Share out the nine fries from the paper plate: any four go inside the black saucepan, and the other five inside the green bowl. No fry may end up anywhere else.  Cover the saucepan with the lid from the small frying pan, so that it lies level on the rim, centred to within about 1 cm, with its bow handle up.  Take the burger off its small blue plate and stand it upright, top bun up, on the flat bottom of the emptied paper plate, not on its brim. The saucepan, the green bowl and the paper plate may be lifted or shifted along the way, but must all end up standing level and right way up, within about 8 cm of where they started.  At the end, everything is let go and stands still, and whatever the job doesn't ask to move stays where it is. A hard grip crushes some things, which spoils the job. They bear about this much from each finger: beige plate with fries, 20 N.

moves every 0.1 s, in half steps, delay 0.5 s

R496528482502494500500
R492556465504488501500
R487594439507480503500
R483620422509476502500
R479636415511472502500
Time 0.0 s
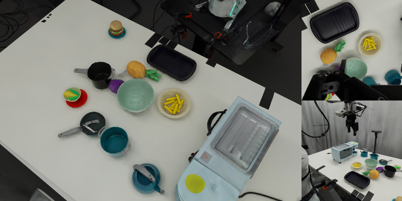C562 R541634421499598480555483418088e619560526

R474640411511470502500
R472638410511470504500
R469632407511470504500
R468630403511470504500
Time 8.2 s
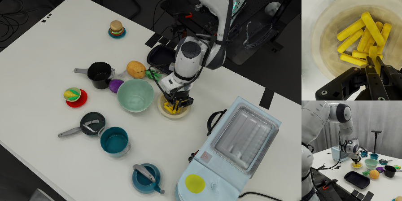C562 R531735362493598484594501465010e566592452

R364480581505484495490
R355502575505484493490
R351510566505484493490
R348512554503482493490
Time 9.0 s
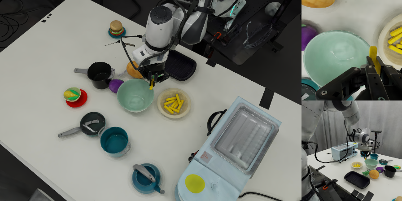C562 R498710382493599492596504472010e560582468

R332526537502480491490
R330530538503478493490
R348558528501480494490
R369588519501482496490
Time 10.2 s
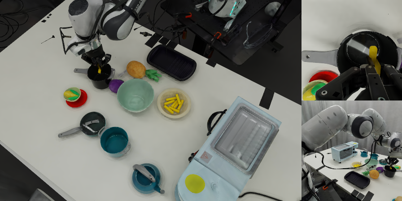C562 R444725406502600502599498490010e534614470

R500522492497494505490
R501520496497494505490
R500518498497494505490
R498518500497494505490
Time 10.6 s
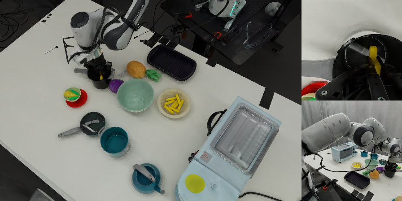C562 R443734406503600502600497491010e532623469

R500518502498494502490
R500516502498494502490
R500514502
R500510500
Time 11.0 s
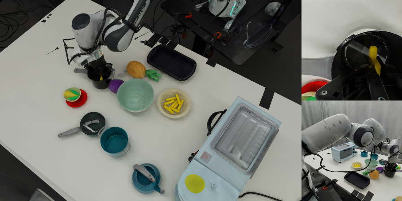C562 R443734404502600501600498491010e532623469

R500506498
hold
hold
hold
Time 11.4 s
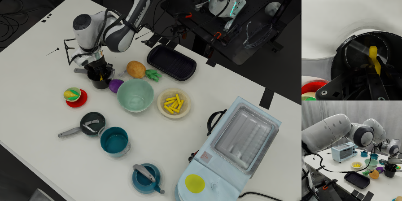C562 R443736405501600501600499493010e532623469

hold
hold
R500498498498502500514
R500498498498502500508
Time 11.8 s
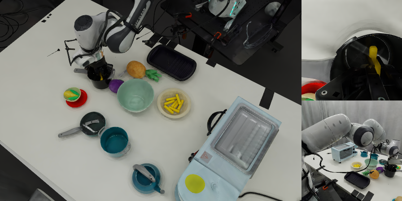C562 R443737405500600501600500494010e532623469

R502500498498502500508
hold
hold
hold
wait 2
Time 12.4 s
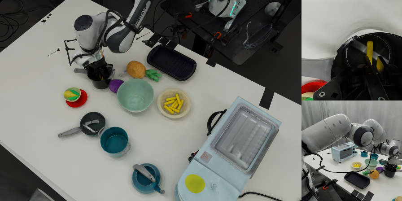C562 R443736405500600500600500494018e532623469

hold
R500496502
R505464505
R510432508
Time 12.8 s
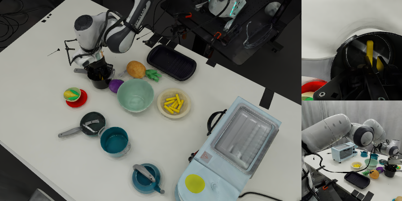C562 R443737404500600500600500494018e532623469

R512388508
R516358509
R561370497499496494500
R605396485494490493500
R651442471490486492511
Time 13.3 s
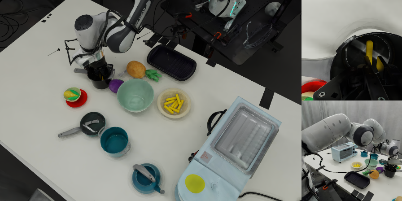C562 R443735404500600500600500494018e533621469

R678476461486482493511
R690496460484480493509
R690502462485478495500
R686498461483478498500
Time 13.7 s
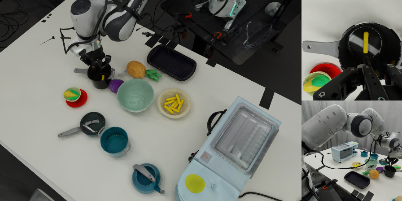C562 R446715402498600497600501495018e537607471

R680492460483478498500
R677488457484480500500
R672484454484480502500
R669486450484480502500
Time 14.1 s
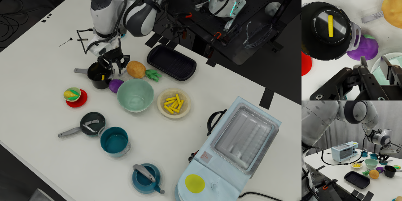C562 R468713395502600491600498501029e544593473

R668486446484480502500
R656498447484482502500
R646510449484482503500
R611516457486486503500
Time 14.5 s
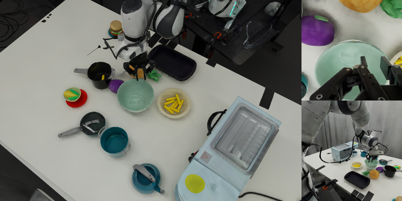C562 R499715386505598482599497511029e552583474

R582520461488488501500
R548514467490492500500
R528510467492494500500
R513506466492496500500
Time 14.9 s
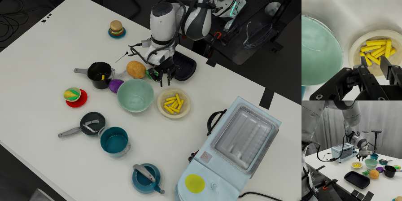C562 R521716380507597476598497519029e558579474

R506502464494496499500
R504498462494496499500
R502496463494496499500
R502494463494496499500
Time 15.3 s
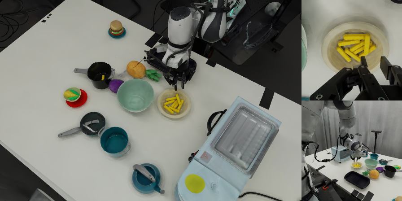C562 R535720379507596473597499524029e560578472

R502496463494496499500
R501496467496496499500
R498498474
R496500482
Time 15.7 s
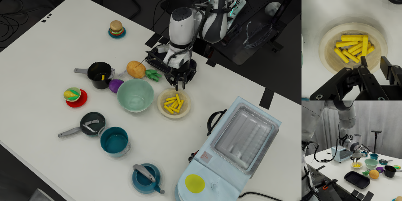C562 R536721379507596472597499523029e560579471

R496502493
hold
hold
R501498506
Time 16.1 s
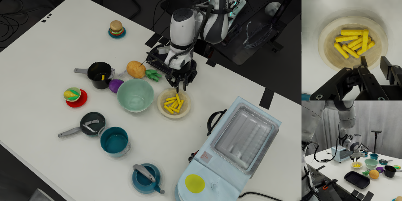C562 R536720376507595470597500524029e560579471

R501498506
R501498506
R501498504
R501496504
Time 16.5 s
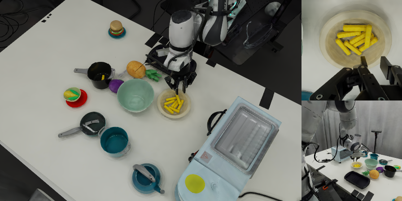C562 R536721374508595469597500525029e559581470

R499496504
R498496502
R498496502
R495526497500504502500
R493556489500508502500
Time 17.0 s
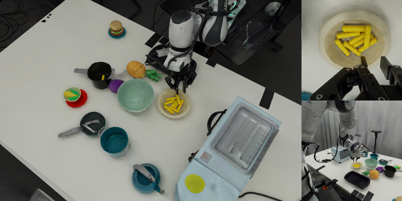C562 R536721374508595470597499525029e559581470

R493582489500508500500
R497600484498508500500
R496596482498506500500
R494584483496506501500
R497560488496506501500
R499542496497506503500
R500528498497506503500
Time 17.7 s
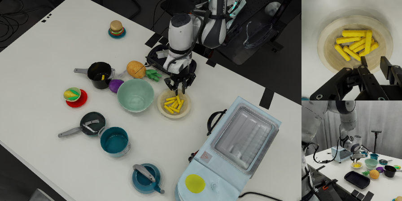C562 R536726375508595471597499524029e558583468

R499518496497504503500
R499512494497504503500
R499512494
R499512494
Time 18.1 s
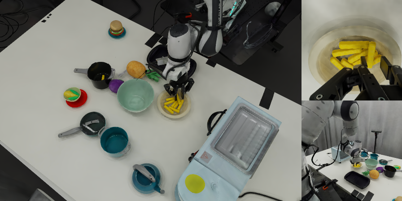C562 R536737375509595471597498524029e554590463

R499512496
R500512498
R502510500
R500504500
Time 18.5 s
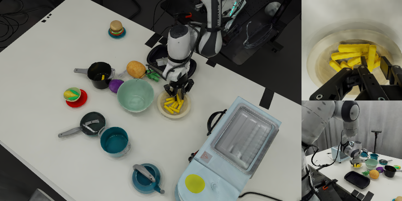C562 R536738375509595471597498524029e553591463

hold
hold
hold
hold
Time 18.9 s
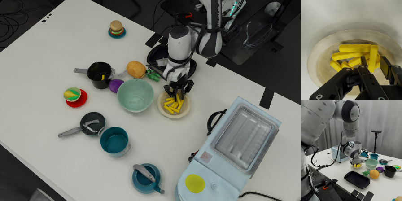C562 R536739374507595470597500522029e553592462

R500498500500500500471
R500498500500500500471
R500498500500500500474
R500498500500500500483
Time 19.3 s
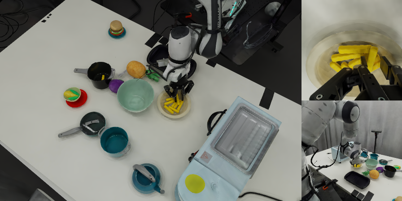C562 R536740374507595469598500522029e553593462

R500498500500500500488
R500498500500500500488
R500498500500500500488
hold
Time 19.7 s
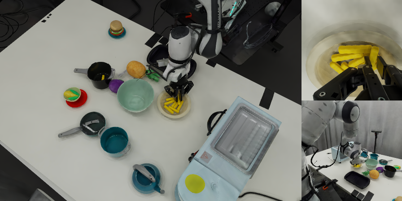C562 R536740374507595469598500522012e553593462

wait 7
R498476502
R497454503
R490430500
R486414501
R487420505
R490432508
R496452509505500497490
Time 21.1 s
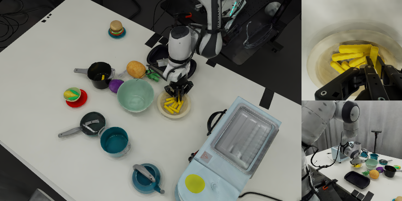C562 R536739374507595469598500522012e553592462

R500468510505500495490
R507484511503500495490
R508492510503500495490
R508498510503500495490
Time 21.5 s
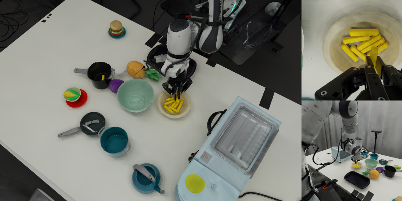C562 R532726371505595468598502522012e556586466

R508500510503500495490
R508500510503500495490
R508500510503500495490
R506498509
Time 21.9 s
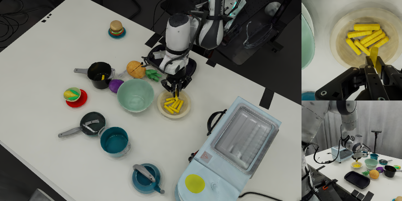C562 R531723371505595469598502522012e557583468

R505496505
R503496503
R503498503
hold
hold
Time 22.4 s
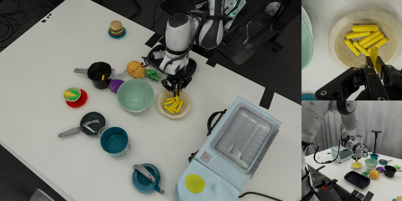C562 R531723372506595470598501522012e557583468

hold
hold
hold
hold
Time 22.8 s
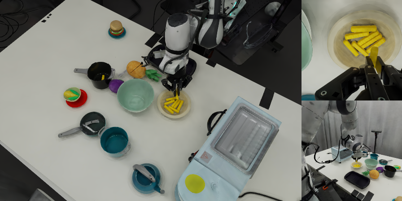C562 R532722372507595470598500521012e557583469

R482474504502502500490
R467450509504506499490
R426436525508512500490
R391432534512516499490
R362452545514518499490
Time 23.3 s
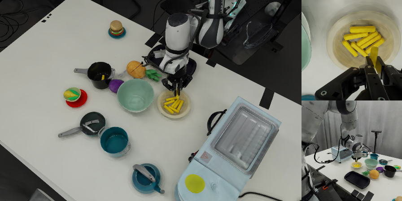C562 R532722373507595470598500521012e558582469

R345476549514520499490
R339496548514520499490
R336508545514518499490
R334516539516516498490
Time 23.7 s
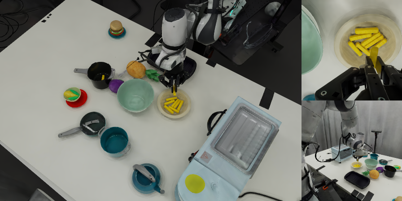C562 R526717375506596472598499519012e559580472

R330522536516516498490
R325528533516516500490
R321532534517518502490
R319534534519520504490
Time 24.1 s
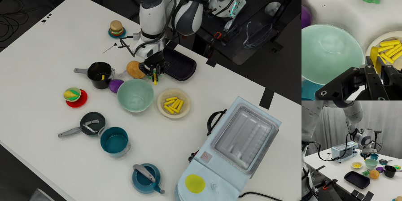C562 R502709386504598479600497507012e556579476

R317534534519522504490
R317540534521524503490
R317548534522526505490
R346580526520522506490
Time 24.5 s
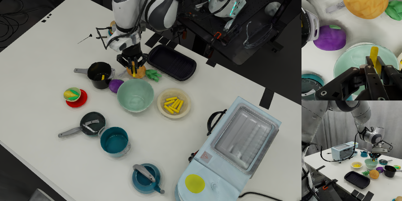C562 R479708394504599486600496498012e550585476

R374612516516518507490
R416638502513512505490
R446652496511508506490
R464636494510506506490
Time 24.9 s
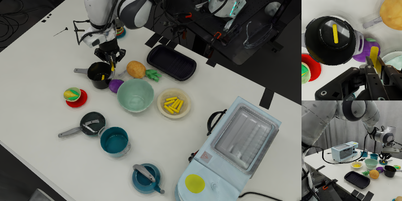C562 R458707401503600492599496489012e543594474

R470614494508504508490
R472584494508504508490
R472564496508504510490
R482548500508504510490
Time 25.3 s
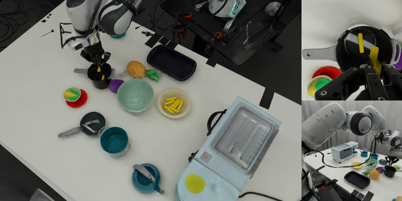C562 R444718405503600496598496482012e535610471

R493538506508504510490
R493532508508504510490
R494532510508502510490
R494530511508502508490
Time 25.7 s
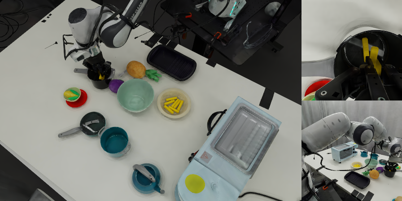C562 R443731404505600497598495482012e532621469

R492528512508502508490
R492526512508504508490
R492526512508504508490
R496524509508502507490
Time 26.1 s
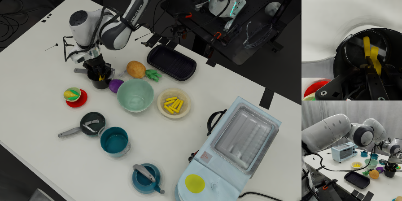C562 R443733403504600496598495481012e532623469

R497518505505502505490
R496510499
R496506499
R496502499
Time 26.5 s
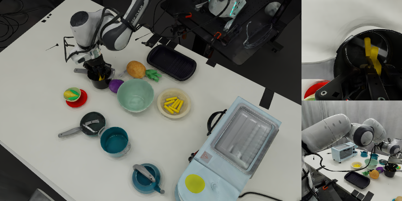C562 R442734404502600498598497481012e532623468

hold
hold
hold
hold
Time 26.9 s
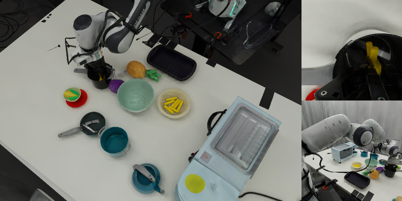C562 R442737405500600500598500480012e533624468

hold
hold
hold
hold
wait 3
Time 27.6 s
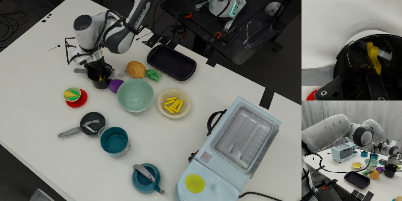C562 R442737405500600500598500480012e533624468

hold
hold
R502500500500500498514
R504500499500500498508
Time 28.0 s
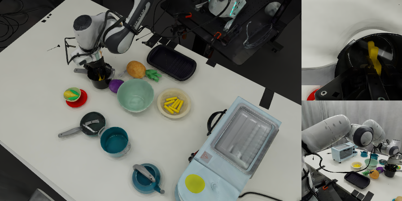C562 R442737405500600500598501480012e533624468

R504500499500500498508
hold
hold
hold
hold
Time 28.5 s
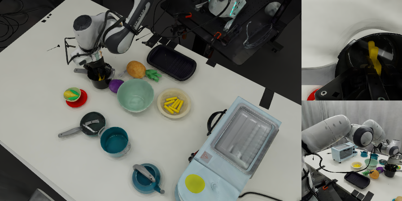C562 R441737405499600500598501480019e533624468

hold
hold
hold
R505470503
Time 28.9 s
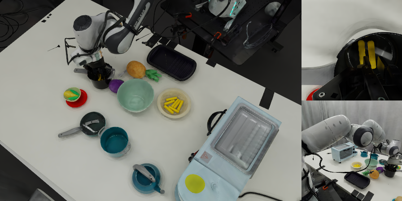C562 R442737405500600500598500480019e533624468

R510438506
R512396508
R517360511
R555362500500512502500
R594378489499526506500
R644424476498544511520
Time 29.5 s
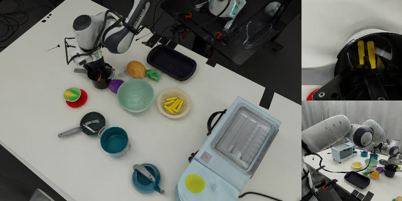C562 R441735404500600500598500480019e533622468

R675462467497554515520
R692486470498560517517
R692494480498564519508
R686492487497562521500
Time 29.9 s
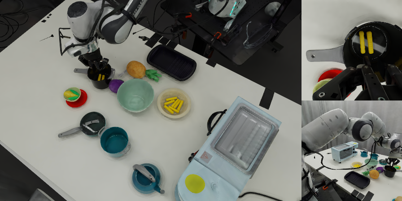C562 R441719402498600499597502477019e535614468

R676486492495560522500
R672482490492556520500
R668480489490552519500
R665484486488550519500
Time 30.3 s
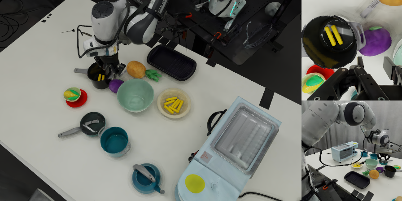C562 R466714390491600498586507450039e549596465

R660490483486548520500
R646508486485546518500
R630524487485544518500
R592530498487536515500
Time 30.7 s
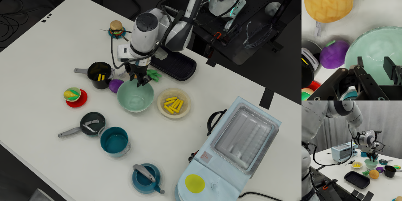C562 R492716382482598499568512427039e564586459

R560532503490530512500
R528528508492522508500
R510522508493516508500
R498512511493508506500
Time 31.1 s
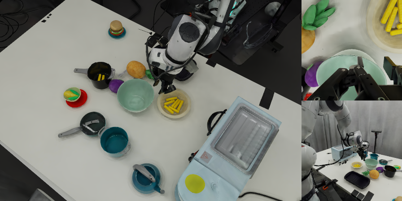C562 R516718375473596499548513413039e578583454

R494504510495504505500
R494498510495502503500
R496494511
R498494511
